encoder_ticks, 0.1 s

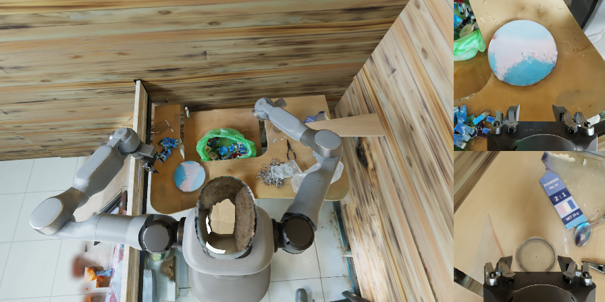R joints -157 -61 106 67 156 17 78, 636 -288 54, 22 -41 -88, -88 -47 0, 72. L joints 131 5 -93 -110 -11 6 79, 335 348 125, -6 -20 -98, -96 29 0, 54. Camera -50 -11 1258, 39 2 -92, 1 -100 -2
267,1348,3256,2805,3821,2246,2937,72,3539,2107,990,799,1923,2121,2947,54

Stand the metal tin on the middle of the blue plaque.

267,1348,3256,2805,3820,2246,2937,46,3539,2107,990,799,1923,2121,2947,55
